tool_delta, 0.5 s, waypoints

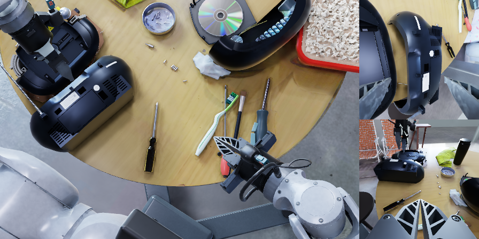R 78 869 150, -63 50 59, 68 0 73, 0. L -270 938 320, 36 85 -39, 57 -53 -62, 83. Camera 1080, 0 98 22, 100 0 0

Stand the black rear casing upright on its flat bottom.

R500500500500500500500 L493511575489500499500
